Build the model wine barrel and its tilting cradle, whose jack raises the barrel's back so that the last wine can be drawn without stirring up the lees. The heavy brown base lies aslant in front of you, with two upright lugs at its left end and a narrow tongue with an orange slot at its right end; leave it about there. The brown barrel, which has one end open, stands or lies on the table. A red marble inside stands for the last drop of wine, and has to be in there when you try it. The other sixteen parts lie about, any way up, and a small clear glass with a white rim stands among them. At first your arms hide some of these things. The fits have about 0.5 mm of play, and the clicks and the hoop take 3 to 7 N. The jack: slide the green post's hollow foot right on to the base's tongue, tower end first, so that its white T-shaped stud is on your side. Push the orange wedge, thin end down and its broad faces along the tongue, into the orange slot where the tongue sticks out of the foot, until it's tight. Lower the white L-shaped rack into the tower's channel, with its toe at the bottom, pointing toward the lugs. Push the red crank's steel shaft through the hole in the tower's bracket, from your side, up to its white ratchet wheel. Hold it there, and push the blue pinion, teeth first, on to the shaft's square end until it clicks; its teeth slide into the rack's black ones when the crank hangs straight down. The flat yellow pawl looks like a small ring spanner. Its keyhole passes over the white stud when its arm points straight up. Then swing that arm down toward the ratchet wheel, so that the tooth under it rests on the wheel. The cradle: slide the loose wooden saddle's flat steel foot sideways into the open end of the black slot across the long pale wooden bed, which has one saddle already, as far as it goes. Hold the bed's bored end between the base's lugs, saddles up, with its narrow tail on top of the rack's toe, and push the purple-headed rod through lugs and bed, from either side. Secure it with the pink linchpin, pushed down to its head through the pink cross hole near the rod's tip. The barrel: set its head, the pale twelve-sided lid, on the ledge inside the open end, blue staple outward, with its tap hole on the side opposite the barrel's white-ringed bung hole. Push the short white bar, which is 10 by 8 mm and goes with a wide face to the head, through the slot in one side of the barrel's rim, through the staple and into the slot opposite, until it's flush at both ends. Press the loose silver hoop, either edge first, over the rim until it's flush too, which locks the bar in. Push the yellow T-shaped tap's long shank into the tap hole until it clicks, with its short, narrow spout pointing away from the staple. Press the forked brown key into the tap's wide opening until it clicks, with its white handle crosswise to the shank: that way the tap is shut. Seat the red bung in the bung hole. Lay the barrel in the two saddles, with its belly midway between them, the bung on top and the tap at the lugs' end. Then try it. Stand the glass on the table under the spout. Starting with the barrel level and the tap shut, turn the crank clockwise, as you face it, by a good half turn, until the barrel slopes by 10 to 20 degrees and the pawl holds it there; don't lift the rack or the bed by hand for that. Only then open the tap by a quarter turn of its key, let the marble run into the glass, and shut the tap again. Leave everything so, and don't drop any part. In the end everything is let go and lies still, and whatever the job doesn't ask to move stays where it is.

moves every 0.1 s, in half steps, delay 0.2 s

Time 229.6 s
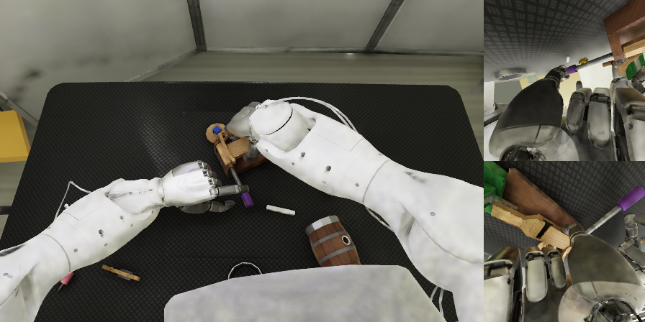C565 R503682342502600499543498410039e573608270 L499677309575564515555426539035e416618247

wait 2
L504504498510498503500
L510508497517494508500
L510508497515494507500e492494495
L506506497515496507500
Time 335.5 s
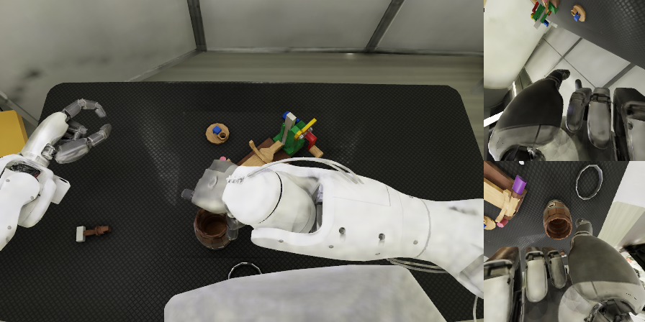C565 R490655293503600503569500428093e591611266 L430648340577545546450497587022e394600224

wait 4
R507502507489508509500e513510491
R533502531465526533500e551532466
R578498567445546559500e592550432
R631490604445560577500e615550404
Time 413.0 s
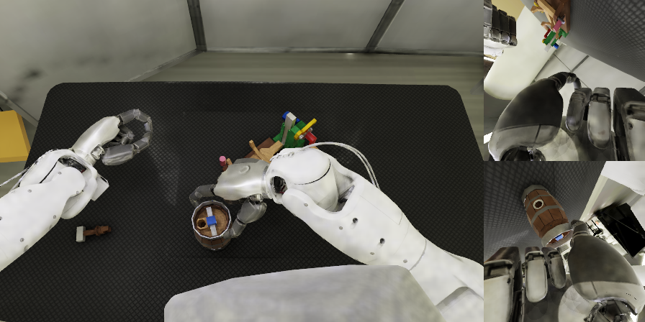C565 R490664293463586466569501428074e592637248 L453658340582549528469498595000e400602236

R500508500
R500506500
R500506500
R500508500
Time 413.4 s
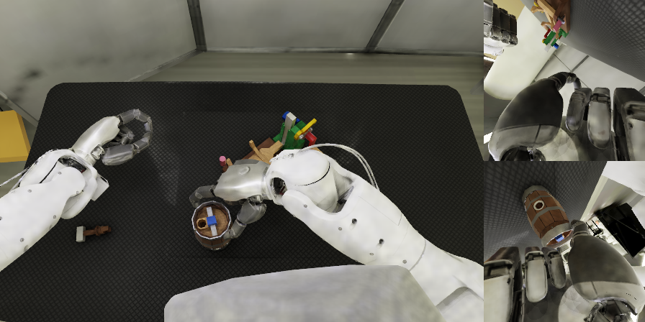C565 R490665293463586466569501428074e592637247 L453658340582549528469498595000e400602236

R500508500
R500506500
R500508500
R500508500
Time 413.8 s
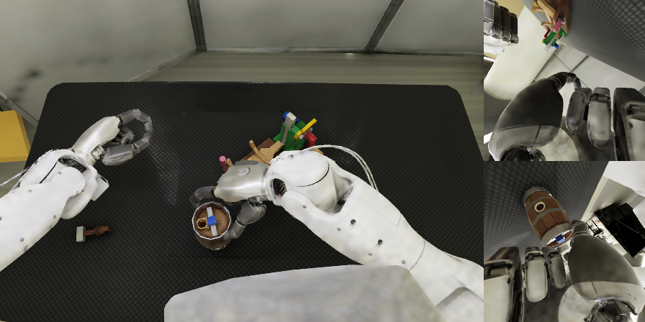C565 R490666293463586466569501428074e592637247 L453658340582549528469498595000e400602236

R500508500
R500506500
R500504500
hold
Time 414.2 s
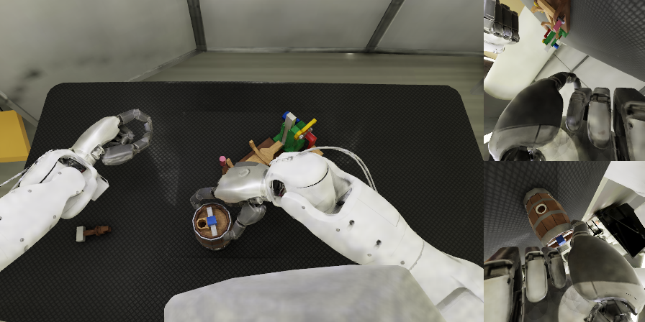C565 R490667293463586466569501428074e592638247 L453658340582549528469498595000e400602236

hold
hold
R502504500
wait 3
R500504502500500500514
R500504502500500500508
R502506502500500498516
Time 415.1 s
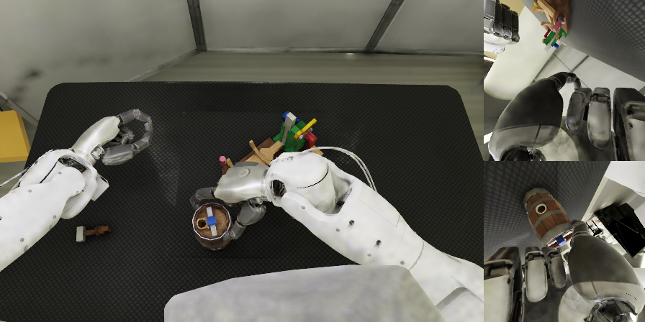C565 R490667293463586466569502428074e592638247 L453658340582549528469498595000e400602236

R502504500500500500509
R502502502500500500505
R502500502
R506492505
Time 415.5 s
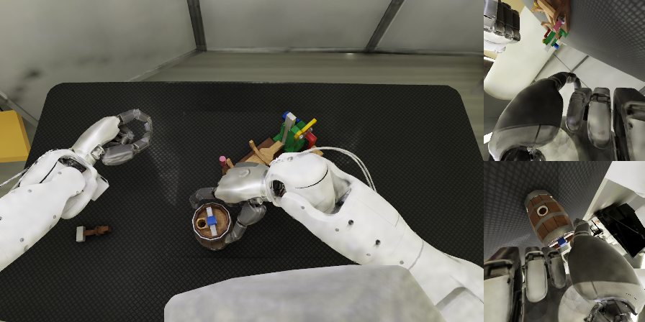C565 R490668293463586466569501428084e592638247 L453658340582549528469498595000e400602236

R507484507
R513474511500500500507
R517466516500500500507
R509430511
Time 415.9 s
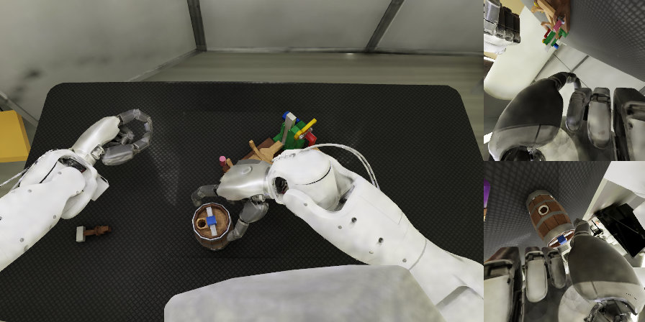C565 R491666294463586466569501428086e592637248 L453658340582549528469498595000e400602236

R502400502
R500436500
R500484502e507486509
Re507490507
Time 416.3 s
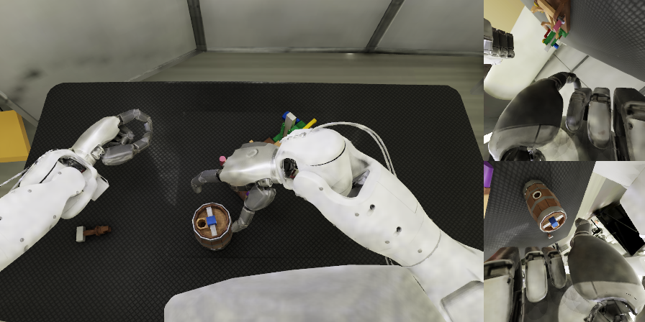C565 R493652295463587466569501428090e593634250 L453658340582549528469498595000e400602236

hold
hold
hold
hold
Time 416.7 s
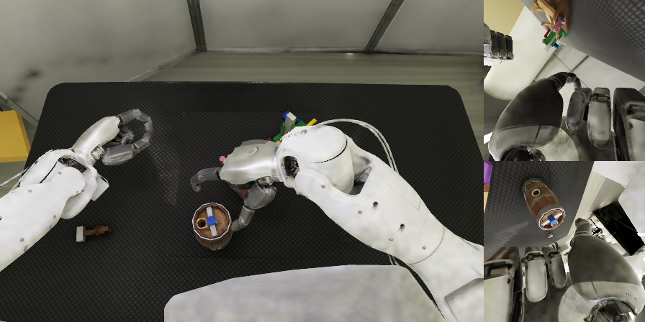C565 R493651295463587466569501428090e594632251 L453658340582549528469498595000e400602236

hold
R500498500500500502460
R500498500500500502460
R500500500500500500471
R500500500500500500490e506492505
R500500500500500500495e506492505
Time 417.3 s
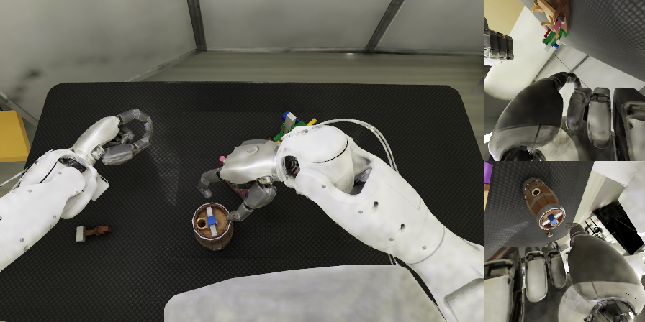C565 R493651296463586466569501428049e594632251 L453658340582549528469498595000e400602236

hold
hold
hold
R511508507502500496500e510488505
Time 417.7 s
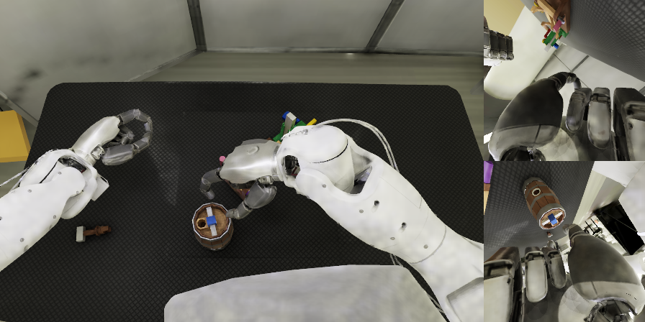C565 R493651296463586466569501428039e595631252 L453658340582549528469498595000e400602236

R549528534507502491500e535466509
R604548569514506481500e566440508
R660556598520510474500e584418501
R705548608523514472500e593404488
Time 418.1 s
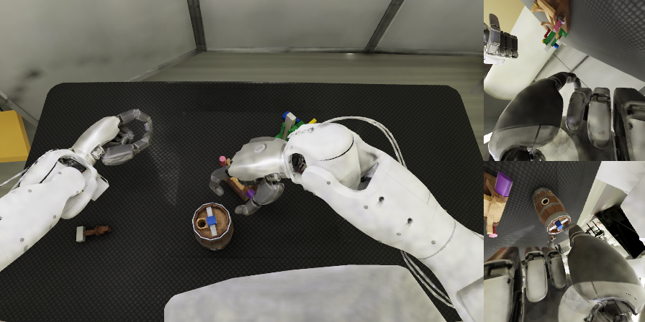C565 R501655301467589469569500427039e600626252 L453658340582549528469498595000e400602236

R734530601520518474500e593404470
R734510581518518477500e580416459
R698496554516516483500e560436459
R626494527509510489500e537462471
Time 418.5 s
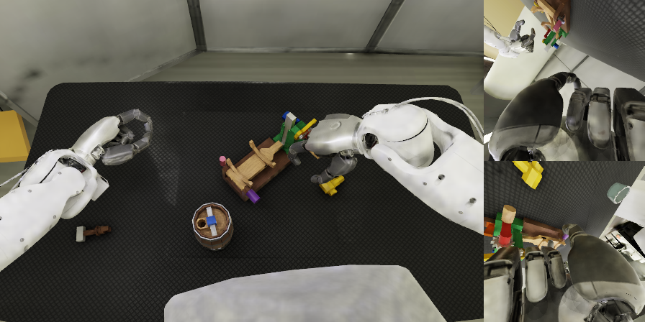C565 R544664321483598486561499421039e617609250 L453658340582549528469498595000e400602236

R549496508502504496500e513486489
R508498501
hold
hold
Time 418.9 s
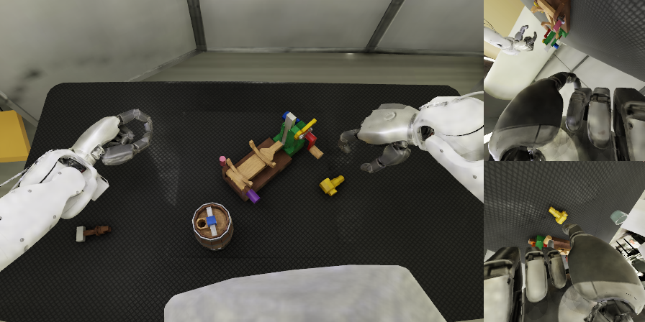C565 R566663326489599492556499417039e625601244 L453658340582549528469498595000e400602236

hold
R498542502e492512505
R494618499e477534516
R495634493e472540518
R497568494e485520509
R498512498
